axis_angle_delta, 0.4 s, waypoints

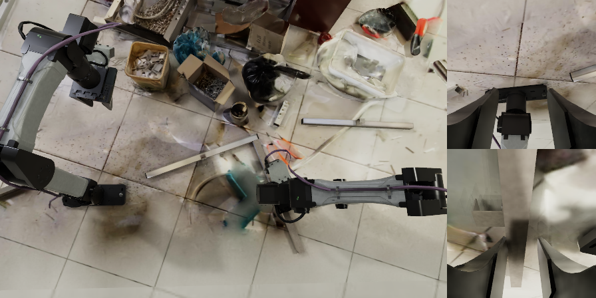R -35 -231 24, -1 -2 -100, 39 -92 2, 33. L 261 330 180, 1 0 -100, -19 -98 0, 53. Camera -1 4 923, 17 -4 -99, -1 -100 4

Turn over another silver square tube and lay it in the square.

right position: 8.0 -5.1 6.0; rotation: -0.17 -0.21 0.96 20.5; gripper: 3.3
left position: 0.0 0.0 0.0; rotation: -0.39 -0.29 0.88 0.5; gripper: 5.4
